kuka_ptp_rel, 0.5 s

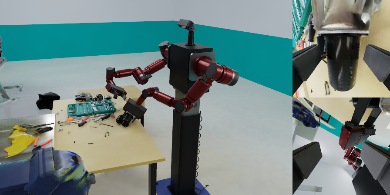R joints 155 -88 57 28 110 -81 -118, 488 -140 198, -7 98 -18, -86 -15 -48, 67. L joints -111 -118 150 -63 -2 61 59, 451 -60 58, 31 -50 -81, -74 40 -53, 73. Camera 941 1681 872, -32 -88 -34, -94 34 0

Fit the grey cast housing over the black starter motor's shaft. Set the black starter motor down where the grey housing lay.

R: GRIP(66.5)
L: PTP_REL {A1 1.37, A2 1.22, A3 -0.75, A4 -16.41, A5 0.53, A6 14.76, A7 0.84}
L: GRIP(73.3)
